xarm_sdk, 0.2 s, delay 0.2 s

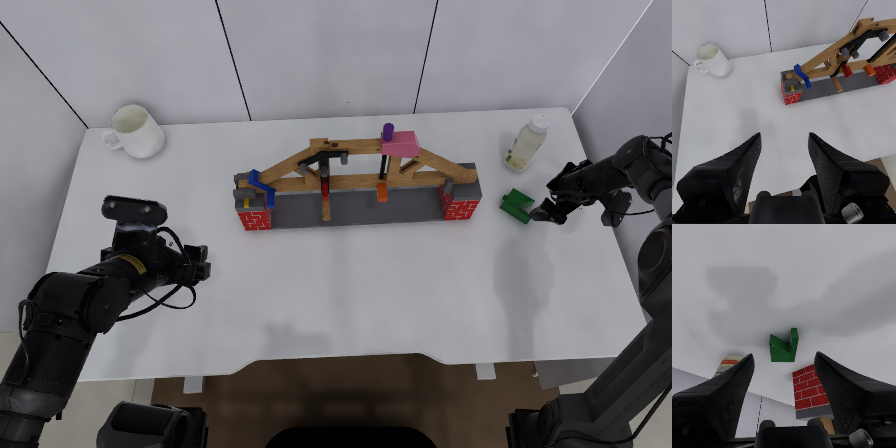R 423 -381 74, 21 26 -94, -81 59 -1, 76. L 239 267 249, 60 -11 -80, -16 -99 1, 59. Camera -5 23 834, 44 2 -90, 1 -100 -2
right.set_servo_cartesian([423.2, -380.7, 74.1, -179.2, 19.5, -126.0])
right.set_gripper_position(643)
left.set_servo_cartesian([239.2, 267.2, 248.9, 179.2, -37.3, -8.8])
left.set_gripper_position(503)

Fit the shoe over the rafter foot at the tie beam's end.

right.set_servo_cartesian([422.8, -378.8, 61.1, -180.5, 20.6, -128.5])
right.set_gripper_position(650)
left.set_servo_cartesian([239.3, 267.1, 248.9, 179.3, -37.3, -8.8])
left.set_gripper_position(507)
